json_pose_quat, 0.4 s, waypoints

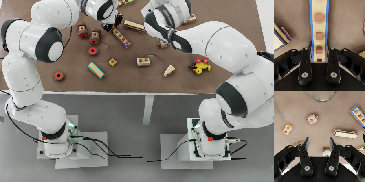R 458 -126 192, 22 -5 -97, 18 98 -1, 55. L 553 122 12, 1 0 -100, -65 76 -1, 32. Camera -275 -21 1153, 36 0 -93, 1 -100 0
{"right": {"position": [0.458, -0.126, 0.192], "rotation": [0.113, 0.090, 0.989, -0.014], "gripper": 0.055}, "left": {"position": [0.553, 0.122, 0.012], "rotation": [0.005, -0.344, 0.939, -0.002], "gripper": 0.032}}

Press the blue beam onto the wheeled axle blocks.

{"right": {"position": [0.458, -0.127, 0.192], "gripper": 0.056}, "left": {"position": [0.553, 0.129, 0.064], "rotation": [0.001, -0.375, 0.927, -0.002], "gripper": 0.000}}
